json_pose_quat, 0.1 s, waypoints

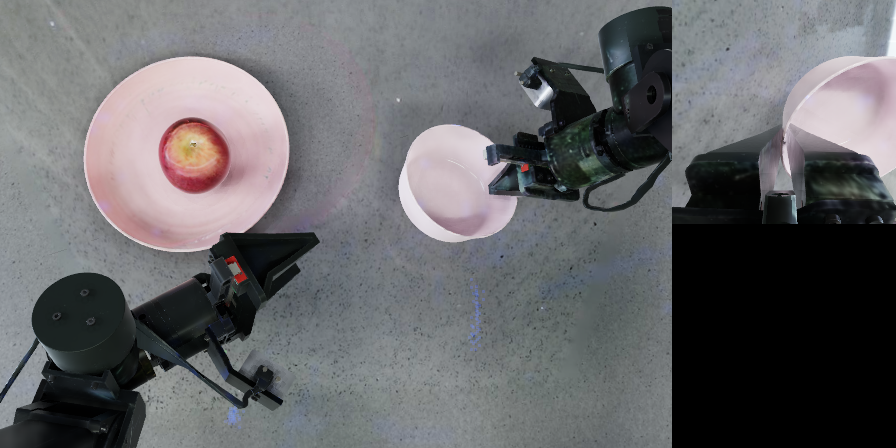R 404 -172 82, 2 49 -87, 5 87 49, 3. L 340 39 149, 43 -86 -27, 13 -24 96, 85. Camera 240 12 719, 22 -2 -98, -10 -100 0
{"right": {"position": [0.404, -0.172, 0.082], "rotation": [0.001, 0.026, 0.966, 0.256], "gripper": 0.003}, "left": {"position": [0.340, 0.039, 0.149], "rotation": [0.587, 0.776, 0.186, 0.135], "gripper": 0.085}}

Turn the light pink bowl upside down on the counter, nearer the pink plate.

{"right": {"position": [0.384, -0.120, 0.092], "rotation": [-0.028, 0.036, 0.946, 0.321], "gripper": 0.000}, "left": {"position": [0.339, 0.038, 0.150], "rotation": [0.588, 0.776, 0.183, 0.138]}}
